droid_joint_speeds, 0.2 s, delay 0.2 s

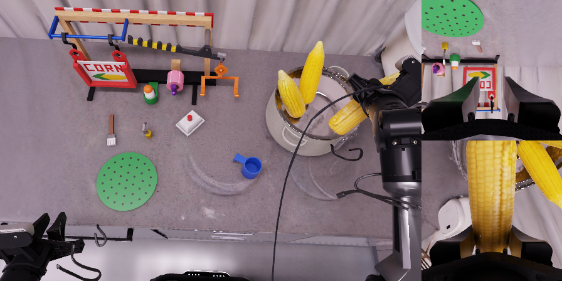R joints 1 102 -110 -24 58 50, 485 -370 265, 68 -35 -64, 62 75 24, 44. L joints 6 33 -36 -1 43 2, 207 323 173, 81 9 -57, -10 100 1, 28. Camera 139 0 772, 40 -1 -91, 3 -100 2

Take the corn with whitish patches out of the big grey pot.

[-0.19, -0.25, 0.66, 0.61, 0.17, -0.22, 1.00, 0.00, 0.00, 0.00, 0.00, 0.00, 0.00, 0.66]
